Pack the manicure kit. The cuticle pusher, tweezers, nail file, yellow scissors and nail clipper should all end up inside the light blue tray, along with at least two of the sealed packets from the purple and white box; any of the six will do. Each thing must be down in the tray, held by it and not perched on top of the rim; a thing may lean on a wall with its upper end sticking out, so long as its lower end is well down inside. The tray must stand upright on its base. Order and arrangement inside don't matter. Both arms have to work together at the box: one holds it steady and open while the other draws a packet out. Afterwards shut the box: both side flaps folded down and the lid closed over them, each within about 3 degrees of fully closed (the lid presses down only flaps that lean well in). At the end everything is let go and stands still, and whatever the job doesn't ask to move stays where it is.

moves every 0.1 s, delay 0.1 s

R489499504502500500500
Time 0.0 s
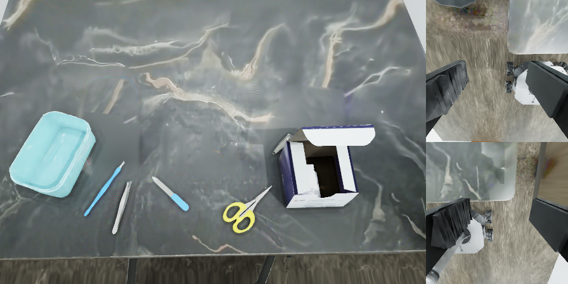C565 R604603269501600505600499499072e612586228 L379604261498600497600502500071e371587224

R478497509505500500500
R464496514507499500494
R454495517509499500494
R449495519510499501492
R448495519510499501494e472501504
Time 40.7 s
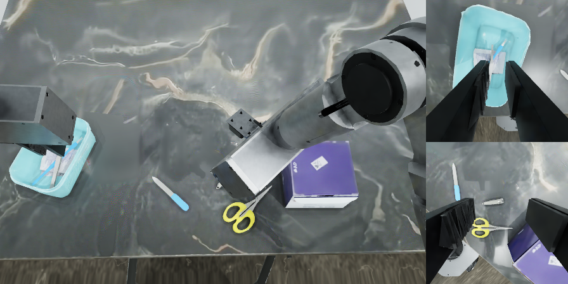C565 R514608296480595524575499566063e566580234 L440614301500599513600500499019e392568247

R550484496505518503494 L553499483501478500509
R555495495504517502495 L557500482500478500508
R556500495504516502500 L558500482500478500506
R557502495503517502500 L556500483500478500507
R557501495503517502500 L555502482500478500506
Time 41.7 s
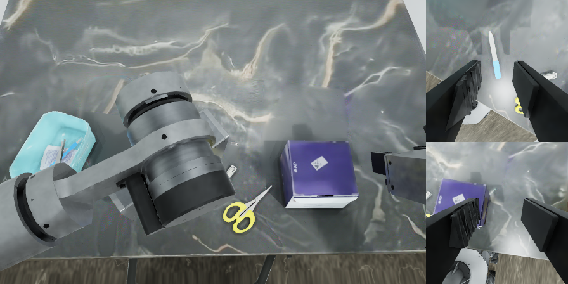C565 R565602293494589545599499515052e589592222 L485621287493599510579500561038e433559241

R504501500 L498513500
Re507499503 L500511500
Re509499503 L500510499
L499509499e496496505
L500510500e495495506
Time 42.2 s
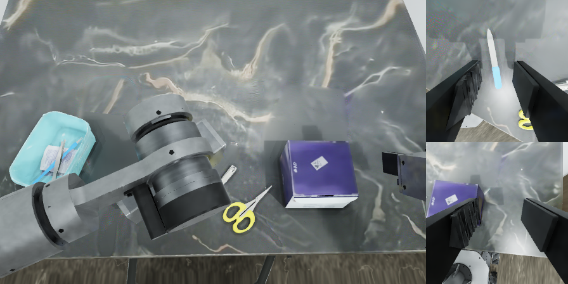C565 R569602292495588547599500510052e593593221 L485629287492599510579500562038e432560241

L498505502
L499501500
hold
hold
hold
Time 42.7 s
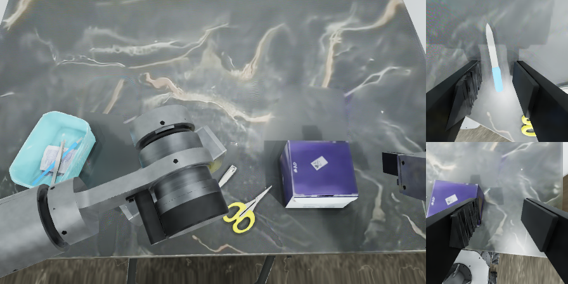C565 R569602292495588547599500510052e593593221 L484631287492599511579500562038e431560242

L500501500
L500503500
L500504500
L500504500
L500503500e497495505
L499503500e497494506
L498502502
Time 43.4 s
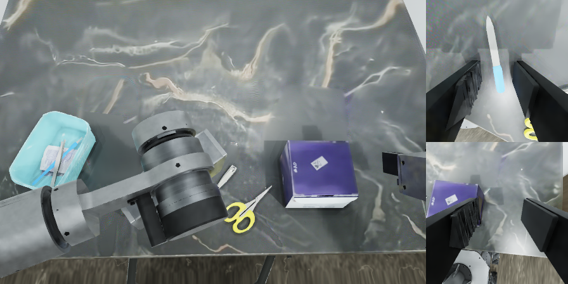C565 R569602292495588547599500510052e593593221 L484633287492599510579500562038e430559242

L500502501
L500502500500500500461
L500501500500500500461
L500500500500500500485
L500500500500500500492
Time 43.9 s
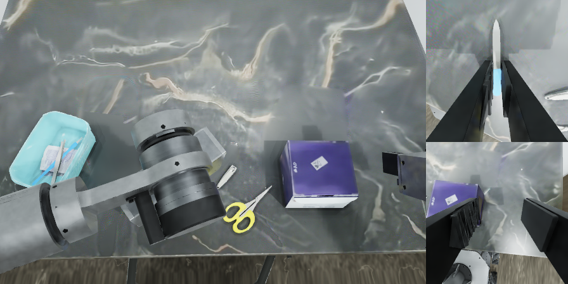C565 R569602292495588547599500510052e593593221 L484633288492599511579500562009e430558243

L500500500500500500492
L500501500500500500492
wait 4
L499486500
L499472500
L490462504501506500492
L480456507501511500492
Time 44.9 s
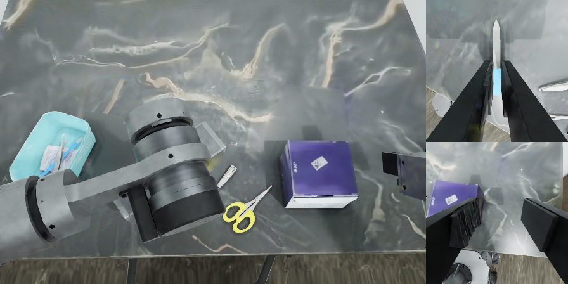C565 R569602292495588547599500510052e593593221 L484628287491599510579500562009e429557244

L466466510500513500492
L459477512500514499492e453499518
L448490514500515500492e445504514
L442498515500515500492
L440501514500515500492
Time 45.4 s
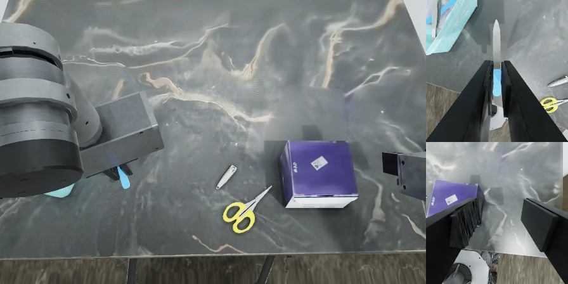C565 R569602292495588547599500510052e593593221 L463613293495599513593500537009e406556253

L440501515500515500492
L447501513500513500492
L453501511500511500492
L468511507500507500492
L482520504500504500492e487512490
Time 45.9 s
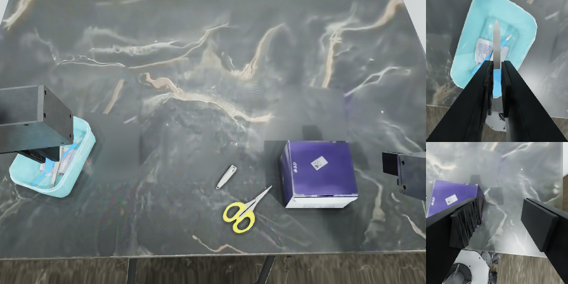C565 R569602292495588547599500510052e593593221 L436614299498599514599500513009e381559252

L492525501e496515490
L498526500
L499515499500500500514
L499504499500500500514
L500500500500500500505
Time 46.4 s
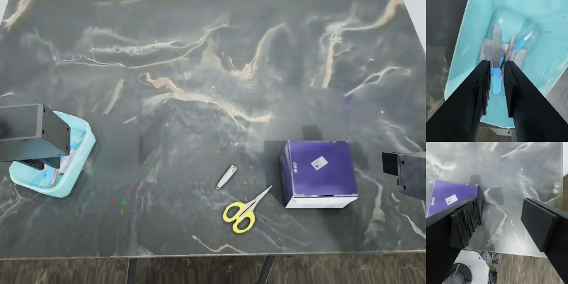C565 R569602292495588547599500510052e593593221 L432623300499599514600500510016e377563248

hold
hold
hold
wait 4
L500487500
L500474500
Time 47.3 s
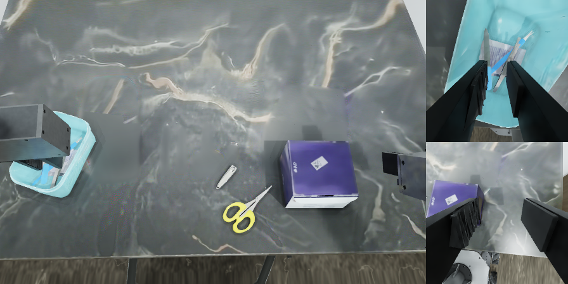C565 R569602292495588547599500510052e593593221 L432623299499599513600500510022e378563249

L512468501501503499500
L522468500502507499500
L539473499504512499500
L552479498505515499500
L559489497505517498506
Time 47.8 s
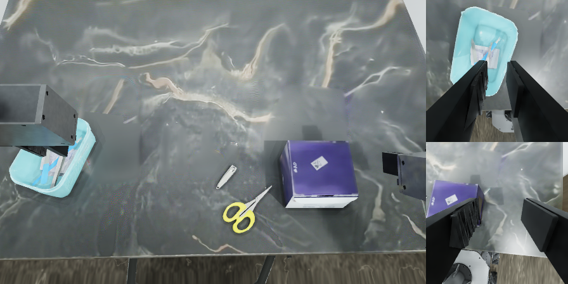C565 R569602292495588547599500510052e593593221 L441609299501599516600499500022e383558253

L561496497505517498506
L560499496505516499500e541501498
L561499496505516498500e542500496
L562500495505517498505
L562499496505517499505
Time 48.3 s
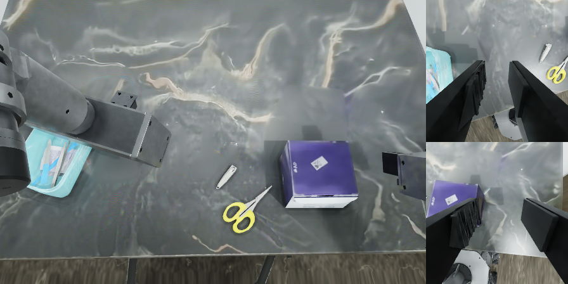C565 R569602292495588547599500510052e593593221 L476606298512596524594497466029e405556253

L560508496505517499500
L558516496506517498500
L544527496505514499505
L533533497503512499505
L517533498502506500500
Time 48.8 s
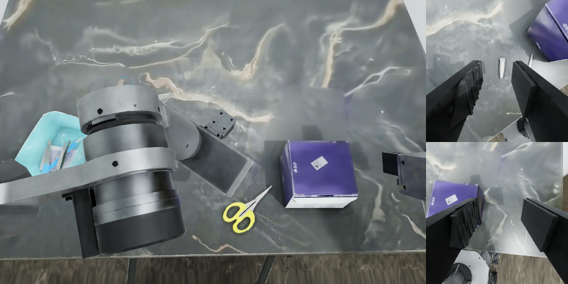C565 R569602292495588547599500510052e593593221 L505614297523593529580499440036e422554249

L504531499
L501522498
L499514499
L499511500e498498502
L499510500e498496503
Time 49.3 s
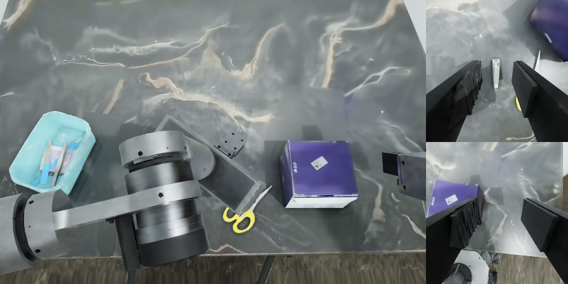C565 R569602292495588547599500510052e593593221 L508626296524593529578500437037e425558246

L499510500
L500509501
L499506500
hold
hold
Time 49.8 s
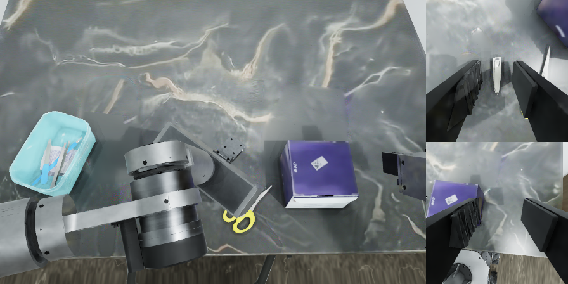C565 R569602292495588547599500510052e593593221 L507630297523593529578500437037e425558246

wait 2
L500502500
L500504500
L500505500
L500505500
L500504500
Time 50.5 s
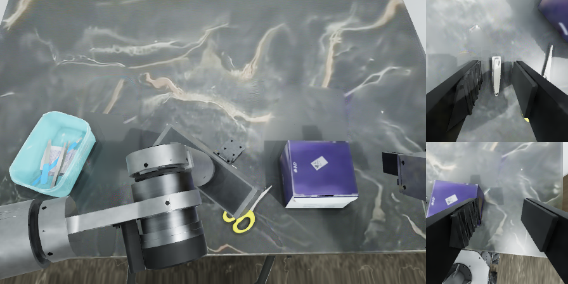C565 R569602292495588547599500510052e593593221 L507631297524593529578500437037e425558246

L500502500e499494504
L500501500500501500462e498494505
L499500501500501500462
L500500500500500500487
L500500500500500500492
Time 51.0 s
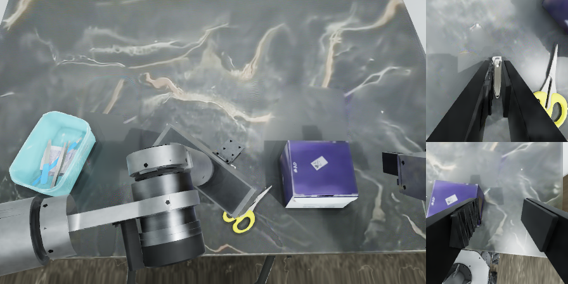C565 R569602292495588547599500510052e593593221 L507632297523593529578500437009e424557246

L500500499500500500492
L500500500500500500492
hold
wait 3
L499486500
L498472500
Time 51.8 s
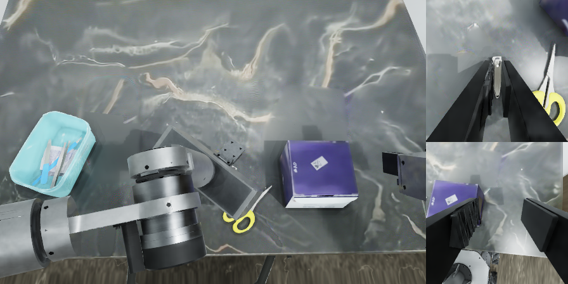C565 R569602292495588547599500510052e593593221 L507632296523593529577500437009e423557247

L487462503500498500492
L475459505500495500492
L460466508500494499492
L450474509500493499492
L442488510500493500492
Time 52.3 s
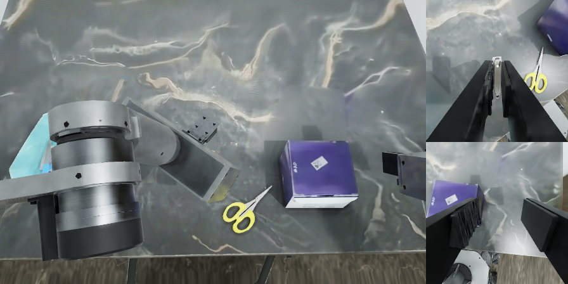C565 R569602292495588547599500510052e593593221 L495614298522593530582499442009e411553253

L440497510501493500492
L437501510500493500492
L437501509500493500492
L437501509500492500492e452512490
L437501509500493500492e455511487
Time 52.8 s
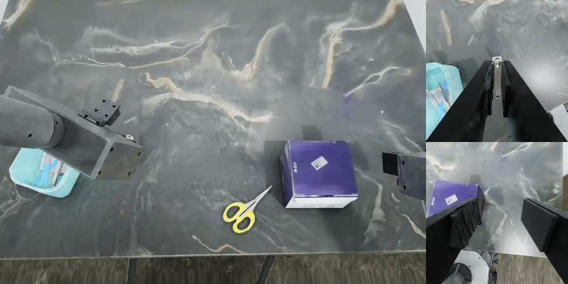C565 R569602292495588547599500510052e593593221 L463612302518593533588499453009e385556254

L444501508500494500492
L449500507500494500492
L466510505500496500492
L479520503500497501492
L491526500
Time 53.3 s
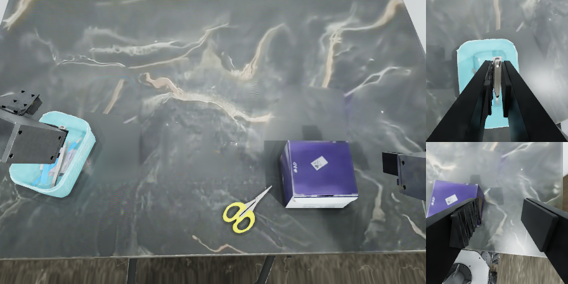C565 R569602292495588547599500510052e593593221 L438614306515593535593500462009e366559248

L497527500
L499516499499500500514
L499504499499500500514
L500500500500500500505e501505497
Le501505497
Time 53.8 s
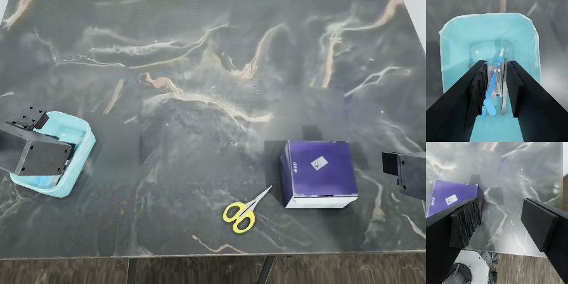C565 R569602292495588547599500510052e593593221 L437622305514593534593500463022e365562245

hold
hold
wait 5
L500487500
L500474500
L511469499501502499500
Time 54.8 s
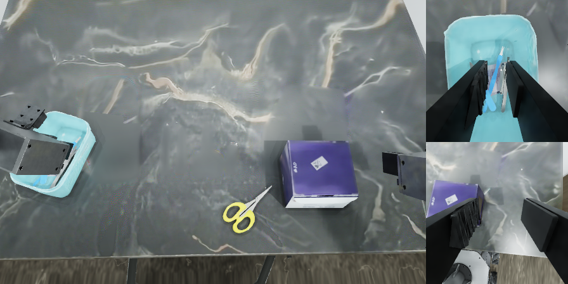C565 R569602292495588547599500510052e593593221 L437620305513593534593500463022e367562246

L520470497501504499500
L536473493501506499500
L550477490502507499500
L558486488502508499505
L560495487501509499505
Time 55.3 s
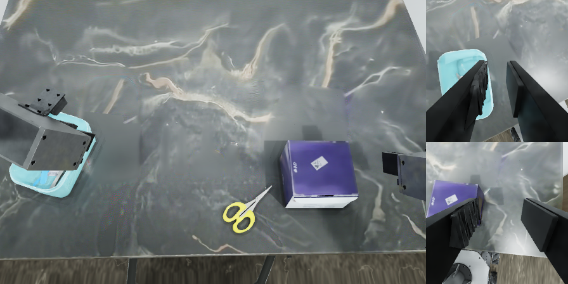C565 R569602292495588547599500510052e593593221 L454606302518592534589500454023e377558251

L560498486501509499500e546506502
L560499486502508499500e547506499
L561500485501508498505
L560499486501509499505
L560499486502509499500
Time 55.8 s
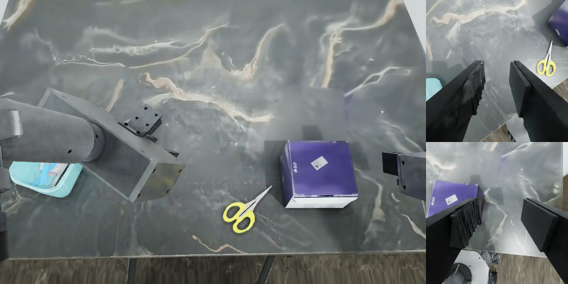C565 R569602292495588547599500510052e593593221 L485606295525591533581499441030e401558253

L560500485502508499500
L557510486501508499505
L555520487501509499505
L543527489501507500500
L532532491501506500500
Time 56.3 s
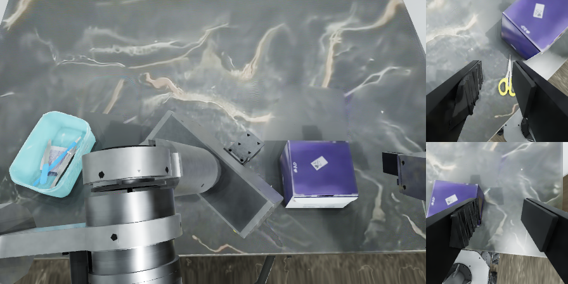C565 R569602292495588547599500510052e593593221 L515611289532590531571499430035e422556249

L517531495501503500500
L505530497
L500522499
L499514499e498499502
L500510499e498496504
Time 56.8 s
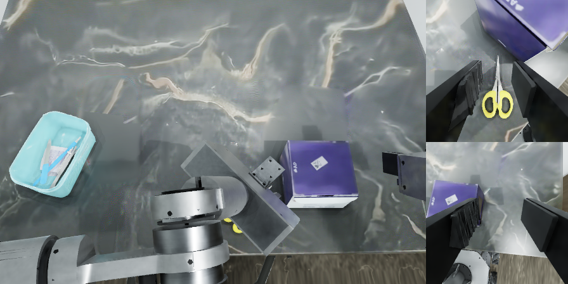C565 R569602292495588547599500510052e593593221 L521625287533589530568500427035e428559243

L499509501
L500509501
L500510500
L500506500
Le498497503
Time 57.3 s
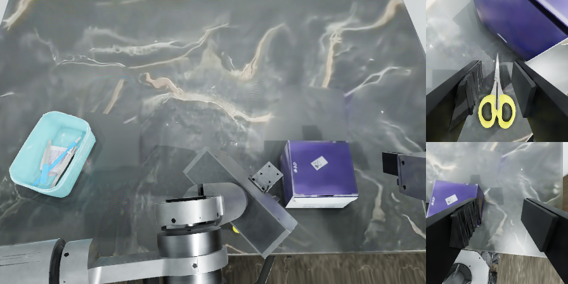C565 R569602292495588547599500510052e593593221 L521629288533589531568500427035e428559243

Le498496504
hold
hold
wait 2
L499502499
L499503499
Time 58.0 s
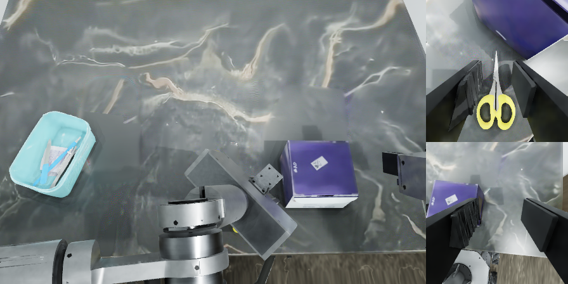C565 R569602292495588547599500510052e593593221 L521630287533589531568500427035e428558244

L500504500
L500504500
L500503500e498495504
L500503500e498493505
L499502501
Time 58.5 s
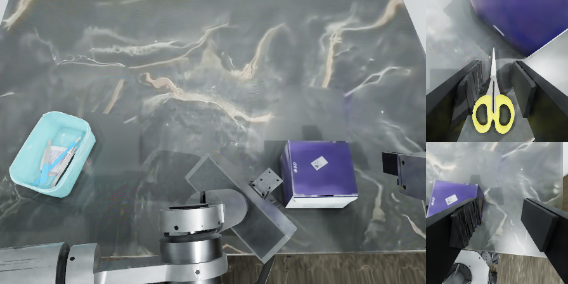C565 R569602292495588547599500510052e593593221 L522632287533589530568500427035e428558244

L499502501
L500501500500501500464
L500500500500501500464
L500500500500500500489
L500500500500500500489
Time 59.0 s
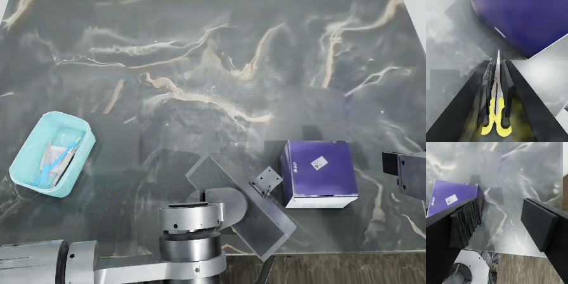C565 R569602292495588547599500510052e593593221 L522632287533589531567500426011e428556245

L500500500500500500489
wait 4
L500485500
L500470500
L501456501
L501449501
L489460505500498499490
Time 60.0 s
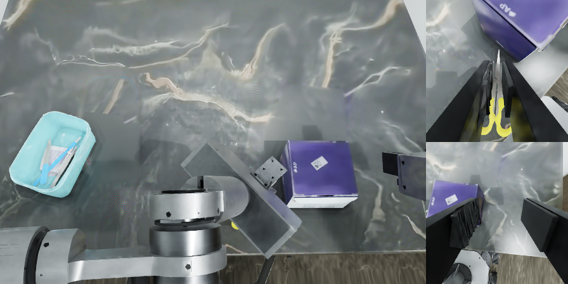C565 R569602292495588547599500510052e593593221 L521622287533590530568500426011e427552248

L478473507500496499490
L460489512500492500490
L449498514500490500490
L441503517500489500490
L439502516500489500490
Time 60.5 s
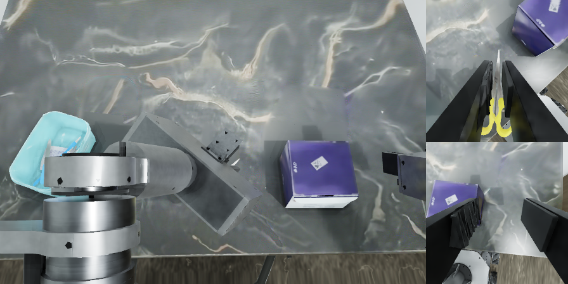C565 R569602292495588547599500510052e593593221 L503610292529589534576500435011e411550254

L437503517500488500490
L437503517500488500490
L437503516500488500490e454513494
L437502516500488500490e456513491
L438503515500488500490
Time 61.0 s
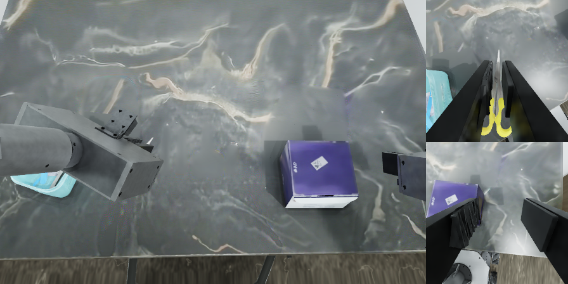C565 R569602292495588547599500510052e593593221 L470611300521589540588500453011e386555254

L438502516500488500490
L442502515500489500490
L445502514500490500490
L461510510500493500490e477508487
L475517506500495500490e487511488
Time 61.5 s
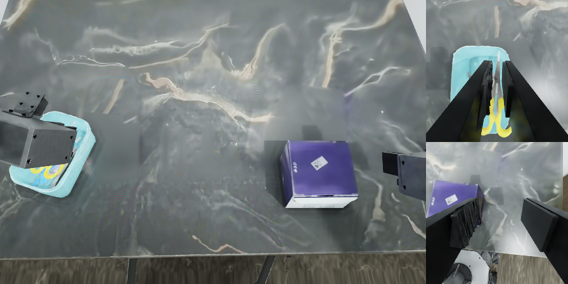C565 R569602292495588547599500510052e593593221 L440612308513589544596500472011e366557249

L489524501
L496526500
L499516499499500500514
L499505499499500500510
hold
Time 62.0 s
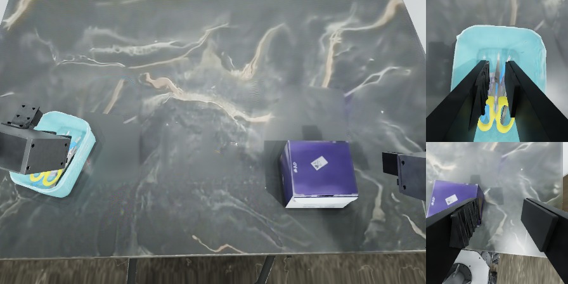C565 R569602292495588547599500510052e593593221 L435622308512590543597500475020e363561245

hold
hold
hold
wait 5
L500487500
L500473500
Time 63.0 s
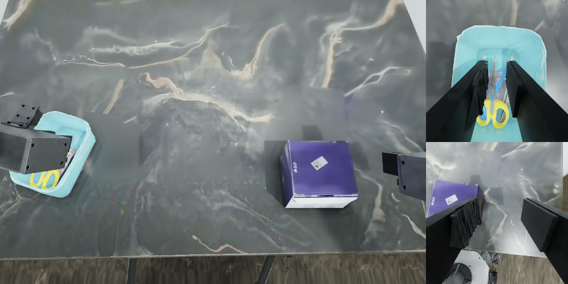C565 R569602292495588547599500510052e593593221 L435621308511590543597500475021e363560245

L500465492501500500513
L496465484501500500513
L496473484500500500513
L497480486500500500509
L499489493e499503498
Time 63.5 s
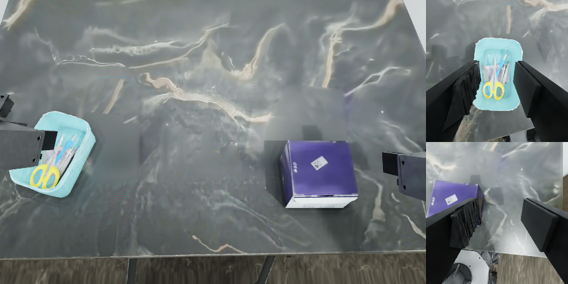C565 R569602292495588547599500510052e593593221 L434606302511590543597500475042e361556247

L500497498e500505498
hold
hold
hold
hold
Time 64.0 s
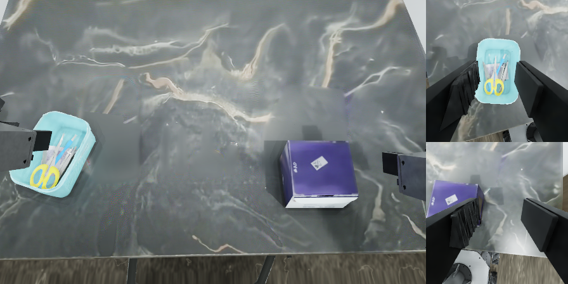C565 R569602292495588547599500510052e593593221 L434603301511589544597500475043e361556247

hold
hold
hold
hold
hold
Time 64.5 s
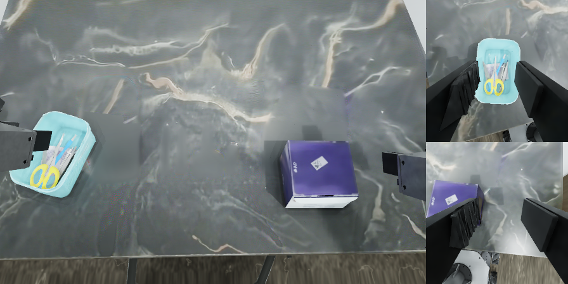C565 R569602292495588547599500510052e593593221 L434604301511589544597500475043e361556247

hold
hold
hold
hold
hold
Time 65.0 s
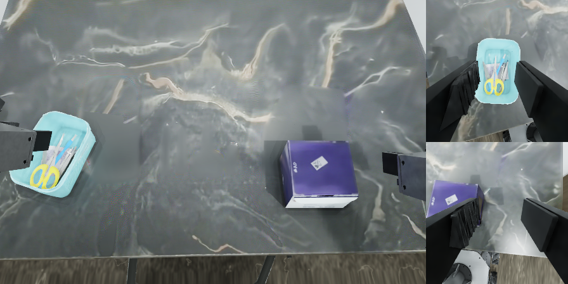C565 R569602292495588547599500510052e593593221 L434604301511589544597500475043e361556247

done
